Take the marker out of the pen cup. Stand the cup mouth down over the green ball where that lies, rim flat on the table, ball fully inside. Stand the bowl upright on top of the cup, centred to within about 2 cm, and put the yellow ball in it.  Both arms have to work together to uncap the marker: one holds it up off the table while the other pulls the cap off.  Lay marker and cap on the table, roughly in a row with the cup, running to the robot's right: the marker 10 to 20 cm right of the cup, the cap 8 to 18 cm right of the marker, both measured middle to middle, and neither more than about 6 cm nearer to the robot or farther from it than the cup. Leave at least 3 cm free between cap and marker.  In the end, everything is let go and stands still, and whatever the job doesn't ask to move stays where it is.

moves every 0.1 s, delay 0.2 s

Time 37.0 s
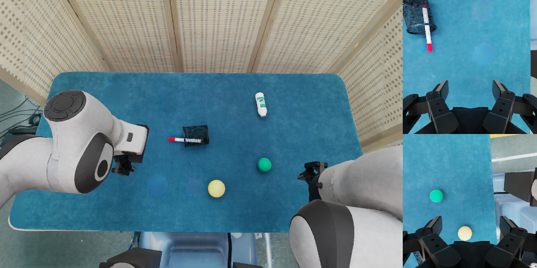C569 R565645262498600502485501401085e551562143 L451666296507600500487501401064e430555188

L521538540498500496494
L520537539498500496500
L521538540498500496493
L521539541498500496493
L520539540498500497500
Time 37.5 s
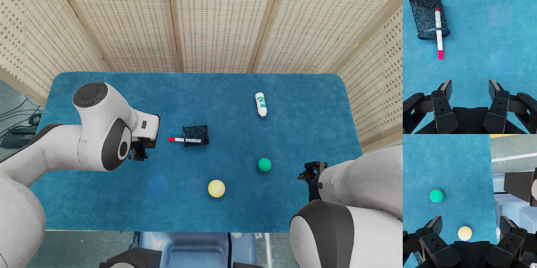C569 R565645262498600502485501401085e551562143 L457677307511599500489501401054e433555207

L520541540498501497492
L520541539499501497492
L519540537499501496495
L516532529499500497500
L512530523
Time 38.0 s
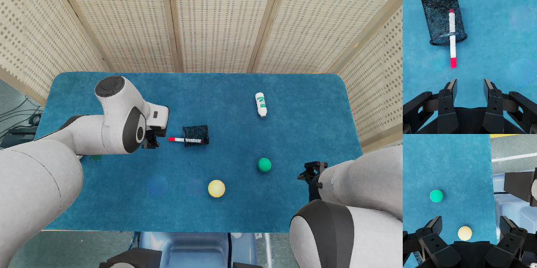C569 R565645262498600502485501401085e551562143 L462689319514599499490500400041e437559224

L510527519
L509525515
L508523513
L508520511500501498500
L507518511
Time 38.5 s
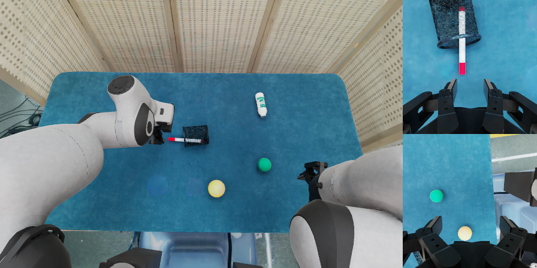C569 R565645262498600502485501401085e551562143 L465697325515599498491499400041e440564235

L506516510
L506515510
L506515509
L505514509
L505512507
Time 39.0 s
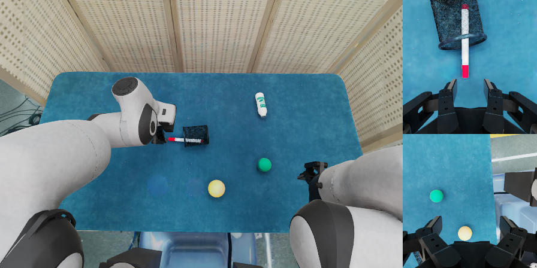C569 R565645262498600502485501401085e551562143 L466702327516599498491499400041e441566238

L504510507
L504508506
L504506505
L504506505
L504506505
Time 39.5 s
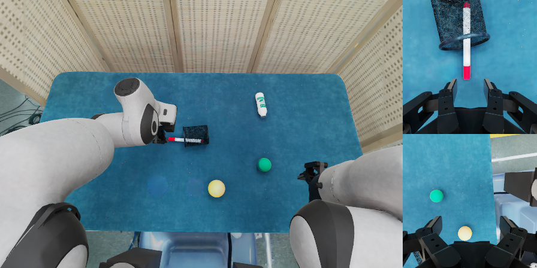C569 R565645262498600502485501401085e551562143 L467704328516599498491499400041e441567240

L503506504
L502505503
L500503502
hold
hold
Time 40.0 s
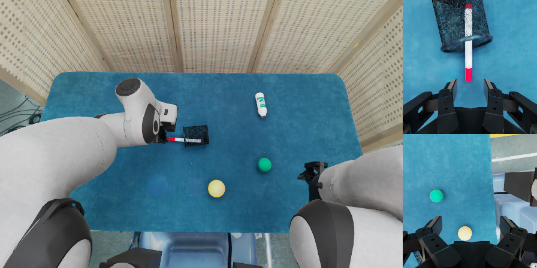C569 R565645262498600502485501401085e551562143 L468705329517599498490499401041e441568242

L499498500
L499498499
L499498499
L500498499
L500498498
L500498498
L500498498
L500498498
L500498498
L499498498
L499498499
L499498498
L499499498
L500499498
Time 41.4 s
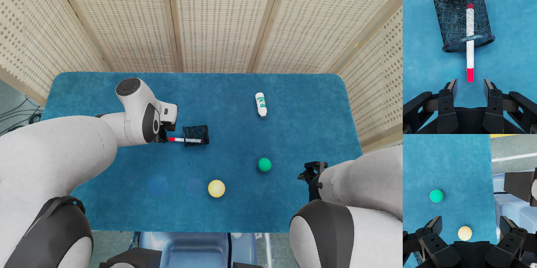C569 R565645262498600502485501401085e551562143 L468705329517599498490500401041e441569242

L500500497
L500500497
L500500497
L500500498
hold
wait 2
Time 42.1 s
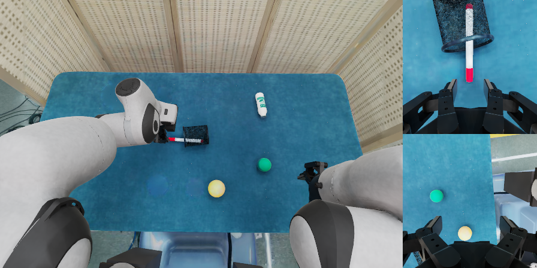C569 R565645262498600502485501401085e551562143 L468705329517599498490500401041e442569242

hold
L502515501
L504530501
L504534502
L505541505
L506544507
L505535509
L504525511
L503515512
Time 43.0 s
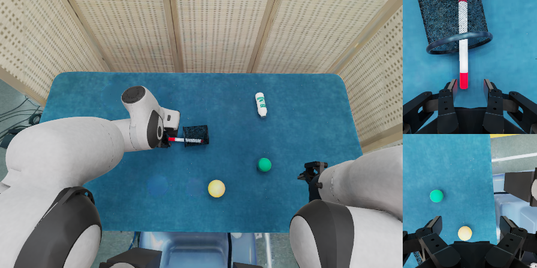C569 R565645262498600502485501401085e551562143 L469714326516599496490498401041e443572246

L502508514
L502506513
L502507512
L502508510502500499460
L501507507501500499460
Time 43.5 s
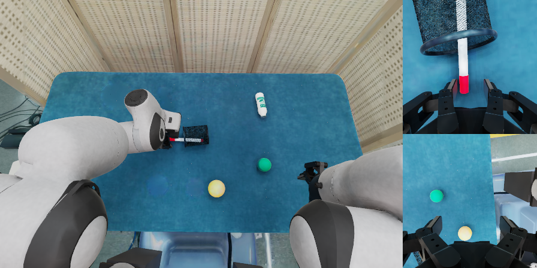C569 R565645262498600502485501401085e551562143 L469717327516599497490498401041e443574248

L501505504500500499463
L500502502500500500472
L500501498500500500480
L500502497500500500486
L500502497500500500486
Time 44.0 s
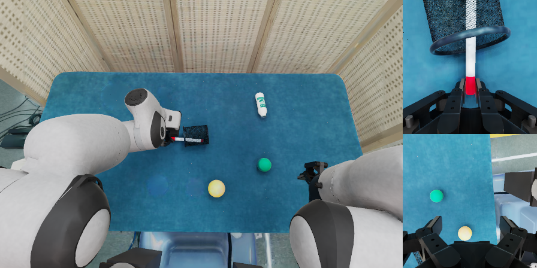C569 R565645262498600502485501401085e551562143 L469719330517598498490500401014e443575250

L500502497500500500486
L500502497
L500502497
L500502497
L500502497
L497495497
L493488498
L480482499
L466476500
L467476500
L461475498
L458476497
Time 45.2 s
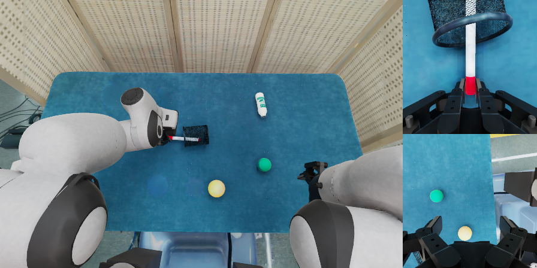C569 R565645262498600502485501401085e551562143 L465718331518598499490501400014e442575250

L460479495
L456476495
L455473495
L460472495
L466461494
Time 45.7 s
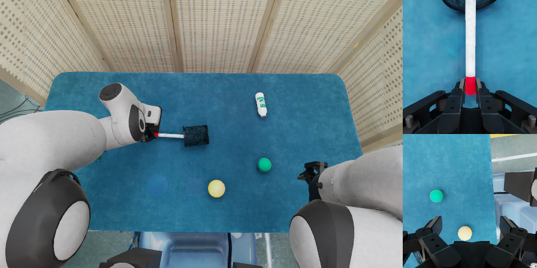C569 R565645262498600502485501401085e551562143 L451715333518598500491501400014e436573249

L473451494
L480449494
R506505504501502501495 L494444492498503501490
R511510508501504503495 L506443490498504501490
R517515512502507504500 L515443488498504501490
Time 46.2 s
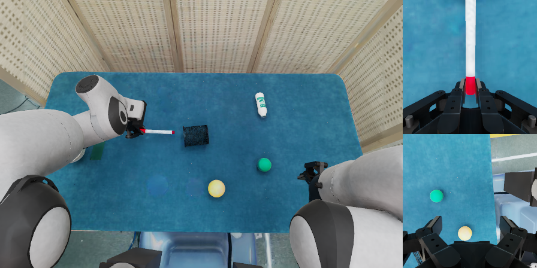C569 R565645262498600502485501401084e551562144 L440706334519598500491501400014e433570244

R515516511501506503500 L513454489499502502490
R520522514501508505492 L523464487499503502490
R523527518502510506492 L531473485498503502490
R528531522502512507495 L539478482497504502490
R523527518501510506500 L531482483498503503490
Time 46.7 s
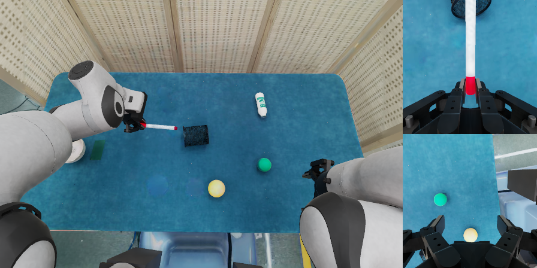C569 R570648266495600504479503402075e552560147 L446692334520598499486502401014e433565237

R524528519501510506493 L532485483498503503490
R524528521502510507492 L533487483498503503490
R528529524503511508493 L537488482498504503490
R525524520502508506500 L529489484499503503490
R527525521502508506492 L530490484499503503490
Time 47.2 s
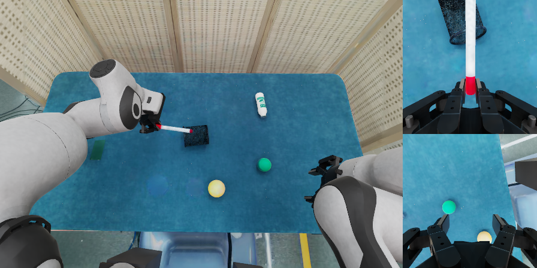C569 R578657272488599508466503406064e555557157 L462690331521598497480501402014e437564235

R528525523502509506492 L531492485499503503490
R531528526503510507494 L536494486499504503490
R527524521502508506500 L528494488499503503490
R528526522502508506492 L530496490500503503490
R529527523502509506492 L532497492500503503490
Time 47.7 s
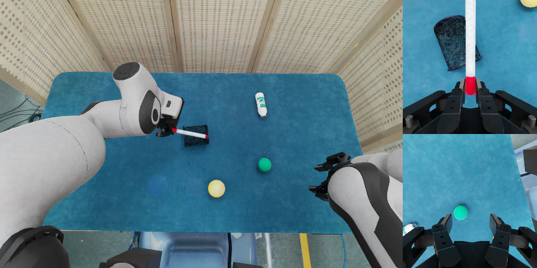C569 R586664277483598512455503411056e558555167 L475690328521598495474500403014e440564235

R532529526503510506492 L537498493500504503490
R527525522502508505500 L531498496500503503490
R528527523502508505492 L533499497501503503490
R529528524502509505492 L535499498501503503490
R532531527503510506494 L539500498501504503490
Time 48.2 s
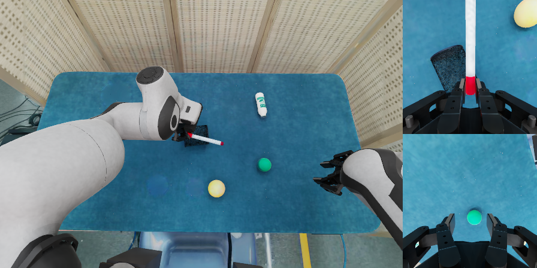C569 R596672284476595518443501418047e562554182 L490691323522597492468499405014e443565235

R527527522502508504500 L532498499501503503490
R520520516501504502500 L534499500501503503490
R512513511 L535499500501503503490
R506506508 L540499499501504503490
R504503506 L532498500501503503490
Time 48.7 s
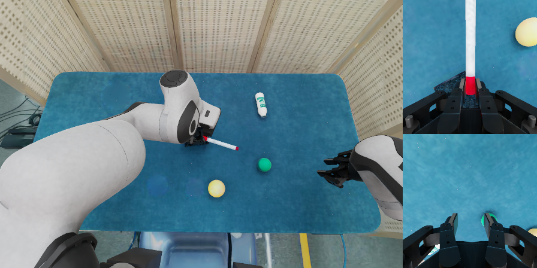C569 R604680289472594522435499424040e565556194 L505692320522597490462499407014e447567237

R503503505 L534498500501503503490
R502503504 L536498500501503503490
R502504503 L540498499501504503490
R503504502 L533497500501503503490
R502503501 L535497499501503503490
